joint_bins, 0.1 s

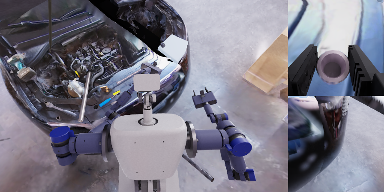R joints -82 65 113 -142 26 38 -8, 444 -421 45, 94 2 -34, 13 -95 29, 82. L joints -6 122 -56 -48 2 55 -14, 675 -96 55, 64 -44 -63, -57 -82 0, 24. Camera -157 14 1156, 46 0 -89, -3 -100 -2

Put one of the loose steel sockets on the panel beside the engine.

128 128 128 128 128 128 128 255 128 125 134 129 125 126 125 36
